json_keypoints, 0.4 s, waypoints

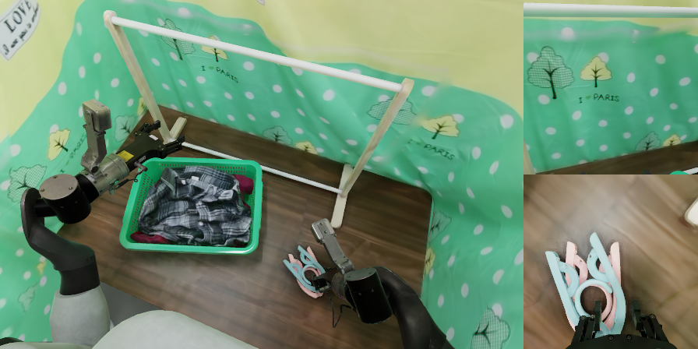R 314 -129 29, 26 21 -94, 62 -78 0, 37. L 467 320 273, 92 -27 -28, -27 -96 1, 71. Camera 126 -18 844, 46 14 -88, 30 -96 0
{"right": {"points": [281.9, -154.3, 141.5, 296.0, -106.7, 28.6, 331.4, -151.3, 28.6]}, "left": {"points": [355.8, 351.9, 305.7, 454.3, 276.5, 273.2, 479.0, 363.6, 272.0]}}

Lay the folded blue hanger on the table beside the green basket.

{"right": {"points": [285.9, -151.1, 129.4, 299.8, -103.2, 16.6, 335.0, -147.6, 16.3]}}
